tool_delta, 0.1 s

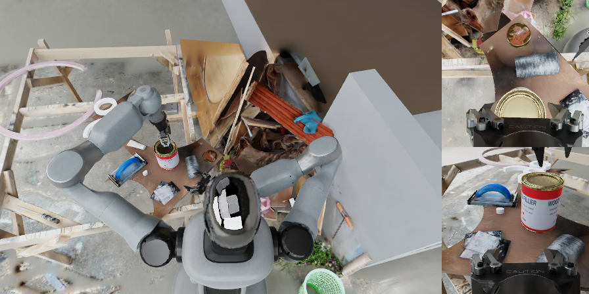R -116 1108 530, -70 55 45, 55 1 83, 76. L -205 1005 674, 14 99 5, 13 3 -99, 86. Camera 1190, 2 84 54, 100 -2 0

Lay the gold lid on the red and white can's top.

R494490491507505493499 L556494511499492506504
